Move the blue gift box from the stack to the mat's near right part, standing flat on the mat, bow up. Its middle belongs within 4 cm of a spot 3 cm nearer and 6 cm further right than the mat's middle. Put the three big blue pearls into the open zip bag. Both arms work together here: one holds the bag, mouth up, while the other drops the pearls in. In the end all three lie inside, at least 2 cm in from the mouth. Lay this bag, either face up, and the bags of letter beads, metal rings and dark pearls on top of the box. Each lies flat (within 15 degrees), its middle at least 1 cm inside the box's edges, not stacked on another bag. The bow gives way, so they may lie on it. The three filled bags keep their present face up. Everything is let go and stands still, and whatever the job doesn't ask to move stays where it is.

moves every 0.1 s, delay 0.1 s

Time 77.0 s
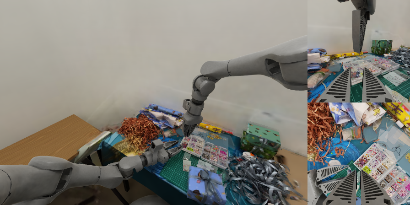C531 R550641386492599506598507521010e591526318 L541652381584514552553500415034e430579302 E500530

R516515496499518502500
R515515496499518503500
R514516495499518503500
R515518494499519502500
R513519497499519502500e518520487
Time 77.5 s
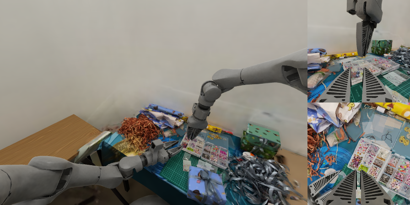C531 R556647385489599508599512488010e600529314 L541652381584514552553500415034e430579302 E500530

R510518500499518502500e514524488
R506515497499512502500
R503513499499509502500
R500510503499509502500
R501510504500509501500
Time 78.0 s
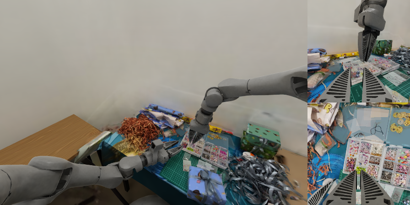C531 R559653385488599510592515465010e605536310 L541652381584514552553500415034e430579302 E500530

R500508503500507501500e502516496
R499505501500504501500e502516496
R504510497499504500500
R503508499499505500500
R500506502500505501500
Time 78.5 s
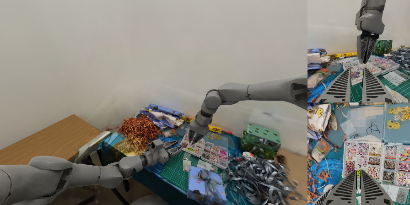C531 R560656386488599511588516455010e606541308 L541652381584514552553500415034e430579302 E500530

R500506503500505501500
R499505502500504501500e500513497
R499503501e500511497
R503507496
R502504498
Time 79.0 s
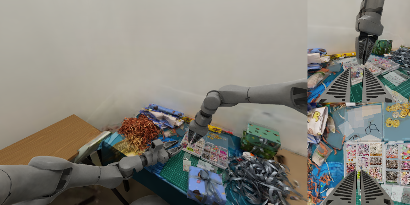C531 R559657387487598512585517450010e606544308 L541652381584514552553500415034e430579302 E500530

R502502499
R501502499
R501502500
hold
hold
hold
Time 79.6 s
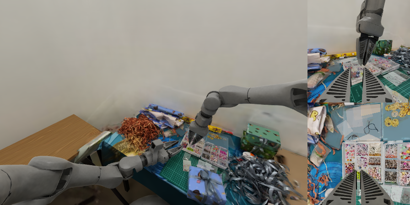C531 R560658387488599512585517450010e606544308 L541652381584514552553500415034e430579302 E500530

hold
R503503505
R507506509
R506509508500500501500
R503510506
R501507504e494514500
R497505501e496514498
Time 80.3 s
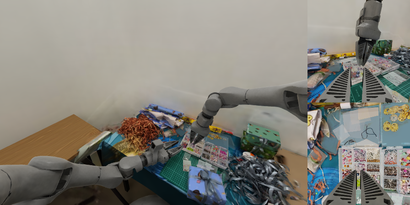C531 R563661391487598513584517449010e603547309 L541652381584514552553500415034e430579302 E500530

R499511494
R500509495
R498505498
R496503498
R495503498
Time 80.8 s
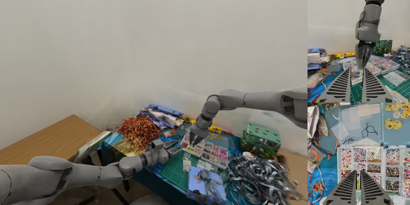C531 R563664390487599512585517449010e602551308 L541652381584514552553500415034e430579302 E500530

R495503498
R497502499
Re500506498
Re500506498
R501502497
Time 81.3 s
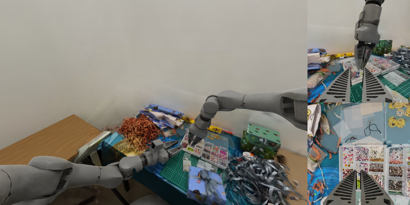C531 R561665390487598512585517450010e602552308 L541652381584514552553500415034e430579302 E500530

R501501498
hold
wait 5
R499502500500499501500
R499503500
R499505500
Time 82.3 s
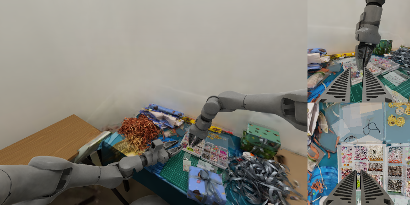C531 R562665389486598512585518450010e602553307 L541652381584514552553500415034e430579302 E500530

R498506500
R498505500
R498504500
R499505500
R499504500
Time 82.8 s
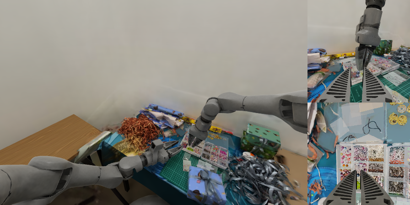C531 R561667389486598512585518450010e601554307 L541652381584514552553500415034e430579302 E500530

R499502499
R499501498
R498501498
R500501498e500505498
R500501498e500506498
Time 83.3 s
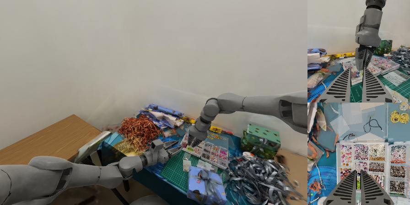C531 R561667389486598512585518451010e601554307 L541652381584514552553500415034e430579302 E500530

R500503498
R500502499
R500502499
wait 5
R500500500500500500496
hold
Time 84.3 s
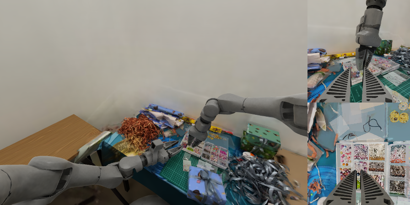C531 R561668389486598512585518450009e602555306 L541652381584514552553500415034e430579302 E500530

hold
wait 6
R500493500
R500486501
R500479501500498500500
R499476501500496500500
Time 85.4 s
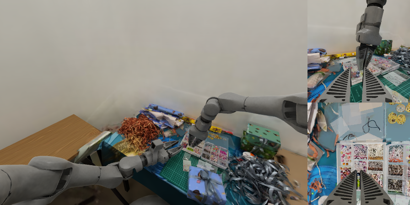C531 R561665388487598512585518450007e602554307 L541652381584514552553500415034e430579302 E500530

R496476501500491499500
R493477501500486498500
R493478502501483497500
R493480501501481496500
R492481500501481496500
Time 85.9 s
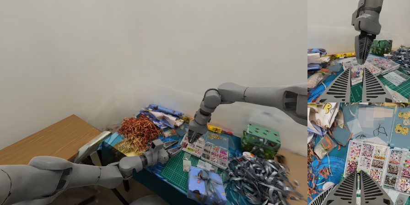C531 R558655388487599509594515469007e601549310 L541652381584514552553500415034e430579302 E500530

R491482500501481497500
R492483500501481497500
R493483499501482496500
R493482499501482496500e488483510
R492482500501481497500
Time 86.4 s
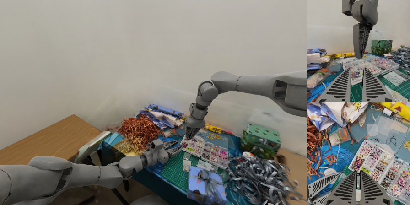C531 R553647387490599506599510502007e595544315 L541652381584514552553500415034e430579302 E500530

R491482501501480497500
R489485498501481496500
R485490496501481496500
R485494496501483497500
R489497496500489498500e493487504
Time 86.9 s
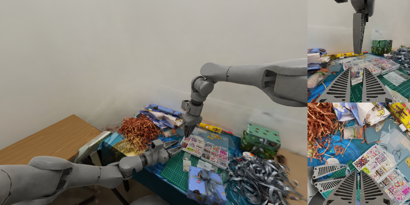C531 R548642385494600505594504535007e589538319 L541652381584514552553500415034e430579302 E500530

R492498497500492499500e496485504
R492495504502492499500
R493497502502493499500
R495499500501494498500
R498499501501497499500e497488502
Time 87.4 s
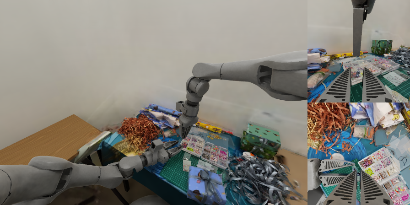C531 R544642383495600504587502549007e586535320 L541652381584514552553500415034e430579302 E500530

R498499500500498499500e498486502
R494496504502498500500
R494498503502498500500
R499500501
R502499503e497492501
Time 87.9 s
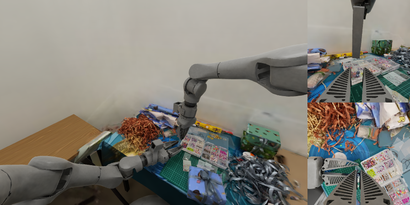C531 R541642382495600504585502553007e585531321 L541652381584514552553500415034e430579302 E500530

R503499504e497492501
R498496506
R499497504
R501498503
R501499502
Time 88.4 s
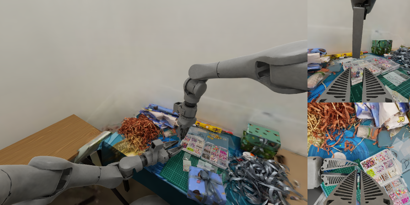C531 R542642382496600505585501553007e585530321 L541652381584514552553500415034e430579302 E500530

hold
hold
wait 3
R500500500500499500504
hold
hold
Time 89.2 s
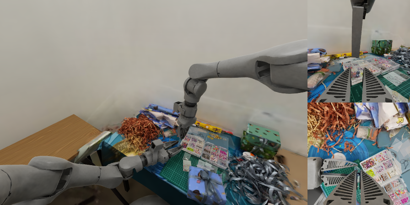C531 R542642383496600505585501553008e585530321 L541652381584514552553500415034e430579302 E500530

hold
hold
hold
hold
hold
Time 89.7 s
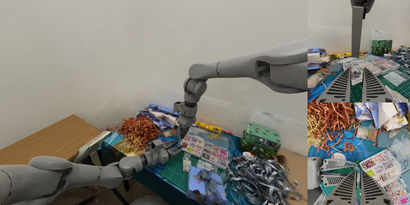C531 R542642383496600505585501553009e586529321 L541652381584514552553500415034e430579302 E500530

R507499497499504500534
R513498494499509500534
R524497491500514500518
R530495490500518501500
R531496488500519501500 L501499498499500501500
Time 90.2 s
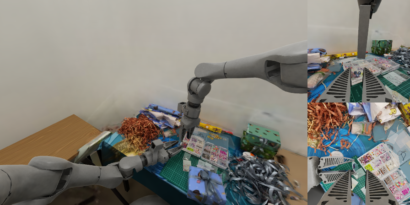C531 R547641379496600504591502541042e592528318 L541652381584514552553500415034e429578302 E500530

R528497487501519501500 L501498495498499502500
R526498483500519501500 L501494488495497505500
R526498480500520502500 L502491483492496507500
R524499480500520502500 L502486480490495509500
R523499480500519501500 L501484478488493510500
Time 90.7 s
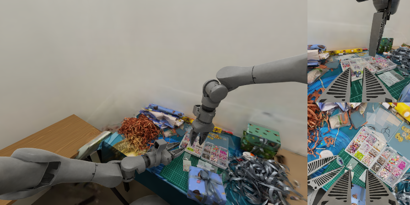C531 R561641369496600505600503508042e609526307 L543650375580525555557496418034e420571303 E500530

R524499480500519501500 L502483475487493511500
R525500478500520502500 L503482473487493511500
R524500479500520502500e524494469 L504482472487493511500e495481508
R522499479500520501500e521493470 L506482471487493511500e504486510
R521495484501519501500 L506489469487494511500
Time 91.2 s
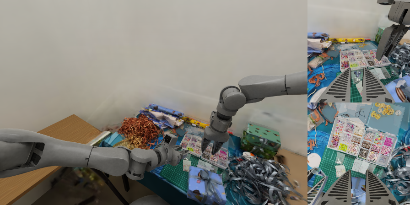C531 R573642357497600505597504475042e622525293 L543643362563553556571489430034e413558308 E500530

R523497480501520502500 L509491469488495510500
R523500478500520502500 L510493471489494509500
R521499479500520502500e514501466 L510495470489494509500
R522500479500520501500e511501466 L510496467488494509500
R520495486502520501500 L511494468488494510500
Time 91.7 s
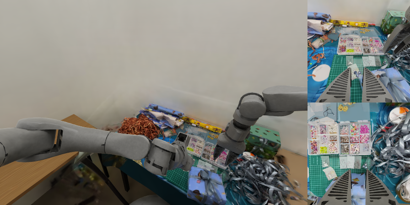C531 R584643345498600505583505445042e630527276 L545643345545576546581487442034e426551315 E500530

R515503487501520502500 L505486483490491512500e589389528
R511512489500519502500 L507481489492490513500e580411507
R506522491499519501500e501500496 L510485484492493511500e560443495
R500527492499518501500e499495507 L510491481492495508500
R500517499500511500500 L508495487495497505500
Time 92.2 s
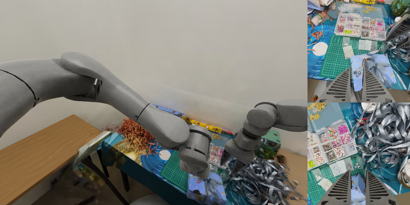C531 R590649339497600507560507420042e633531266 L548641330523592532590493457034e459516324 E500530

R500514496499507500500 L504501487494497505500e524485493
R500513495499507501500 L503502486493496506500e524485492
R500510498500506501500 L503501490495497505500
R499508499500505500500 L503501490496498504500
R499505499 L501502493497499502500e512491494
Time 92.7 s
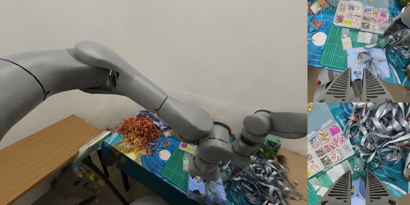C531 R590655339498600507549508413042e632530268 L549642324513596523593497464034e469511321 E500530

R499502499 L502503494498499502500e512491494
L500502498498499502500
L500503496498499502500
L500504495497499502500
L501504494497499502500
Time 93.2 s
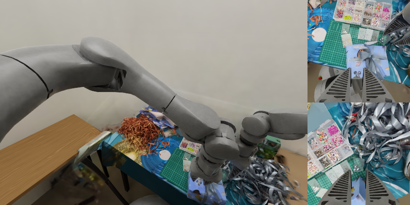C531 R590656338498600507548507412042e632530269 L550643322509598519594498466034e474510319 E500530

L501504494497498502500
L501503494498499502500
L500502496
L500500497
L500500498
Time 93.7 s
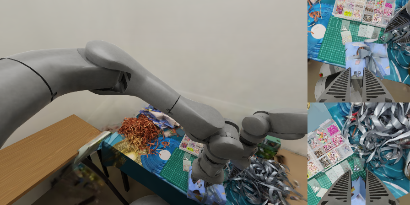C531 R590656338498600507547507412042e632530269 L550644320506598517594500467034e476511318 E500530

L500500498
L500500498
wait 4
R500506500 L500502500
R499512500 L500505500
R501517498 L500508500
R501516498499499500500 L499509501
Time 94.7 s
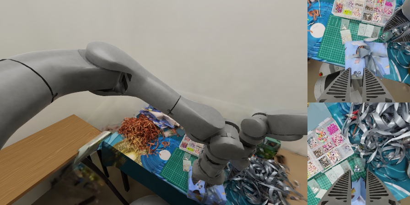C531 R589659339498600508547508412042e632530270 L550645319506599516594500467034e476512318 E500530

R501514498 L499507502
R500511498 L500505503
R499509497 L500505504
R499507498e500508499 L500505504
R499506498e500509498 L500504503
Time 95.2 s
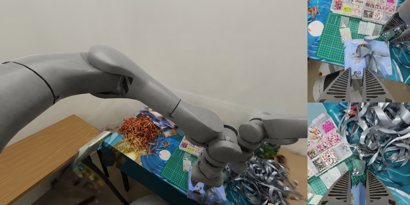C531 R589664340498600508548508412042e631531274 L550648319505599516594500467034e477513319 E500530

R501509493 L500504503
R501508496 L500503503
R501506500 L500502503
R501504499 L500501503
R500502499 L500501504
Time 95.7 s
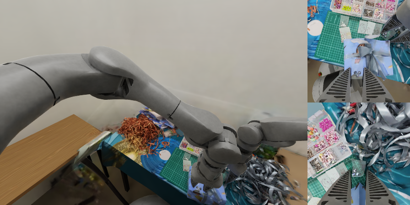C531 R590667339498600507548507412042e631534274 L549649319505599516594500467034e477514319 E500530

L500500502
R499500499500499500495 L500500501500500499514
R499500499500499500495 L500500501500500499512
R499500499500499500494 L499500501500500500507
R500500499500499500494
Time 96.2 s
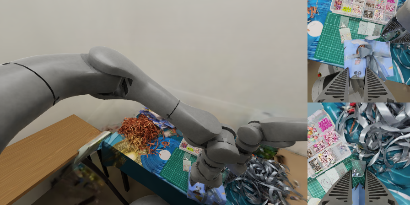C531 R590668339498600507548507412036e631534274 L550649320506598516594499467045e476514319 E500530

R500500499500500500494
R500500500500500500494
R500500500500500500495
R501500500500500500495
R501500500500500500507
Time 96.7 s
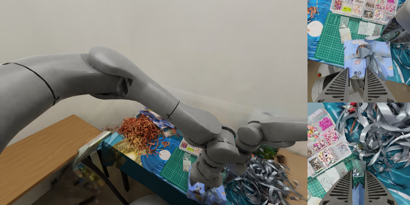C531 R589667339498600507548507413034e631534274 L550649320506598516594499467045e476514319 E500530

hold
hold
hold
R501490500500495500500 L500492500
R501480501500490500500 L500484500
R499469503500487500500 L496474505501502499500
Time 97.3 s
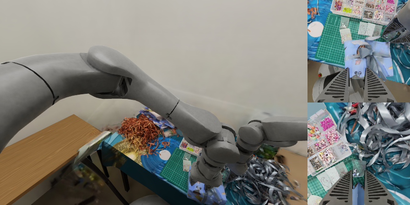C531 R590665338498600507553507415034e631533272 L550648320506598516594499467045e475513319 E500530

R499463503500484500500 L489469511502504498500
R497464504501484501500 L482473519504507497500
R496466503501485501500 L479480525506509496500
R497473502500488501500e501486497 L480486522505507497500
R491480498500488501500e500483502 L480488522505507497500e479474496
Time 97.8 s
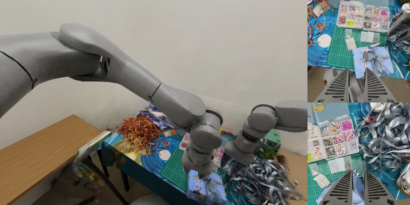C531 R590650338496600505573506432034e632530267 L543636327513597521590498457045e464502320 E500530

R485478500502487500500 L477489526506509497500e477473494
R483482497502487500500 L479487527506509497500
R481490492501488500500 L479490526506509496500
R479495488500488500500e498483510 L477493527506509496500
R479497487499488500500e497480513 L478493525505508497500e473487494
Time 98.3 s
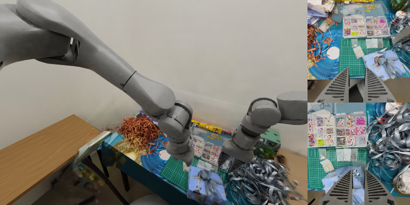C531 R582643335494600505586507449034e632526267 L532632339523593527581497442045e451493318 E500530

R480496492501488499500 L478493526505509496500e472489494
R480501490500489500500 L479493526506509496500
R481503491500490500500 L480493523505507497500
R485503492500492500500 L485494518504506497500
R489505493500494500500 L488496515503504498500
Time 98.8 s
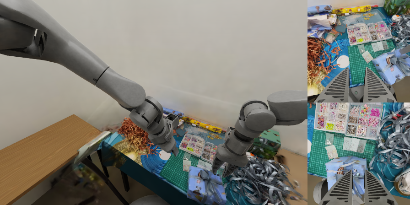C531 R573643329494600504594507466034e631520273 L522630351533589531571499430045e438490316 E500530

R492506496500496500500e497495509 L490497512502503498500
R494506497e497495509 L492497510502503499500
R496506498500498500500 L493497509502503499500
R497505497 L495497508502502499500e489503498
R498504498 L495498507e490503499
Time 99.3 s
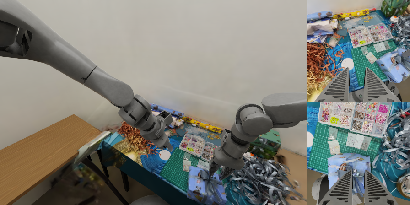C531 R570646328493600503596507471034e630519276 L517629356537587532567500425045e432489315 E500530

R498503499 L498499503
R499504500
R499504501 L502499500
R499505501 L502499500
R499505503 L502499500
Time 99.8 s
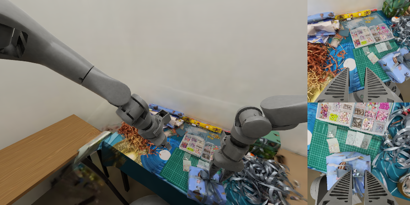C531 R570648327493600503596507472034e630519276 L516629357537587533567500426045e430490314 E500530

R499503503
R500501503
R499500503
R499500503
R499500503
R499500503
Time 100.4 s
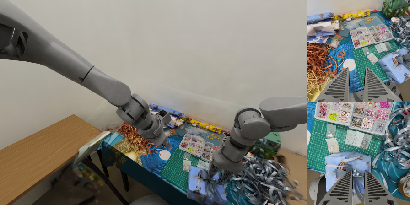C531 R570649327493600503596507472033e630519277 L516629357537587533567500426045e430490314 E500530

hold
hold
hold
hold
R500500500500499500522
R500500500500499500522
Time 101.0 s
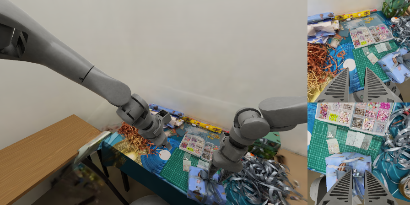C531 R569649327493600503596507472037e630519277 L516629357537587533567500426045e430490314 E500530

R500500499500500500513
hold
hold
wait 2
R499491501
R498482502
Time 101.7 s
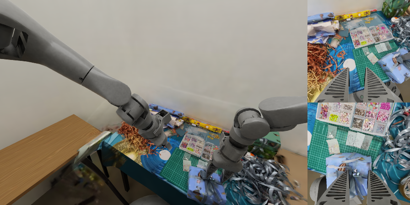C531 R569648328493600503596507472054e629519278 L516629357537587533567500426045e430490314 E500530

R489481512499499499500
R481484522499498499500
R489493515499497498500
R488501514499498498500
R481502522499498499500
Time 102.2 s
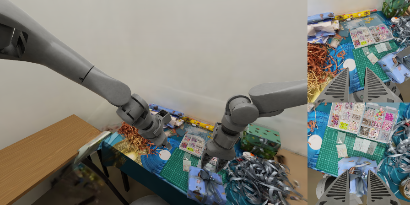C531 R564641335495600503596506474054e625515286 L516629357537587533567500425045e430490314 E500530

R480504525499497499500
R479505523499497498500
R477506523499497498500
R477506524499497498500
R482515516498497498500
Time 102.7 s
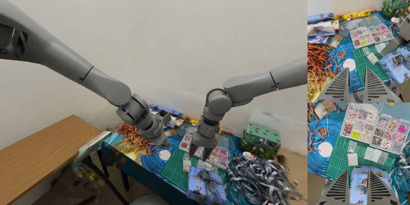C531 R553642349497600503598504478054e614514301 L516629357537587533567500426045e430490314 E500530

R487522508498497498500e483520518
R489523502498497499500e489522512
R494518499
R497514498
R497512498500499500500
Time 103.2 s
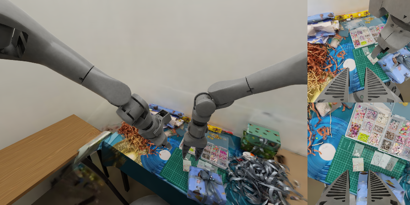C531 R548650354499600501598501482054e607521309 L516629357537587533567500426045e430490314 E500530

R498511498
R498509499500499499500
R499508500
R500507500e500510500
R499507500e502511499
